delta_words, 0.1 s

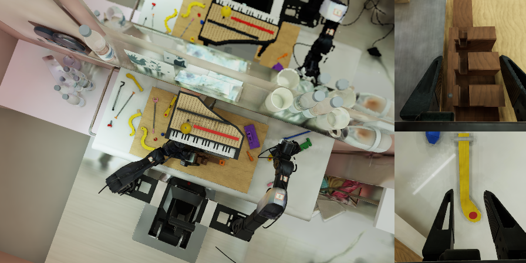R 415 1239 -37, 29 94 17, 52 -1 -85, 31. L 11 1201 -58, 83 50 -24, -29 2 -96, 59. Camera 1296, 0 100 6, 100 0 0

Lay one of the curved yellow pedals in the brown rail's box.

R right 0 close 1 L right 0 open 5
